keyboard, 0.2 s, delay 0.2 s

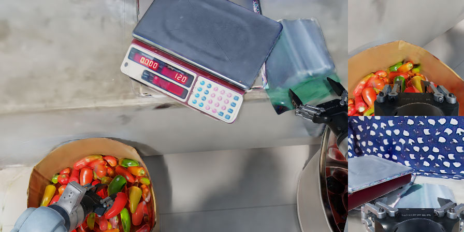R 337 824 439, -30 29 91, 95 1 32, 104. L -178 1036 213, 32 83 46, 82 -1 -57, 39. Camera 1381, 0 92 39, 100 0 0

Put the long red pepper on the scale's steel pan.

L> a4 f17 s9 k1 j1 z14
